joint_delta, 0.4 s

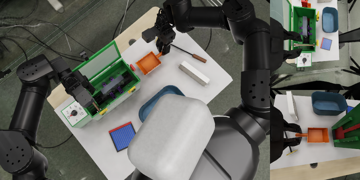R joints -61 -50 98 -68 -19 13 59, 379 -338 47, -22 22 -95, 97 -5 -24, 18. L joints -81 22 -102 -62 -7 -50 -75, 412 85 204, -25 1 -97, 5 100 0, 32. Camera 153 42 1222, 14 -12 -98, -66 -75 0

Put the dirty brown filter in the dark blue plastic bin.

R520534498509500520465483 L500500500500500500500499
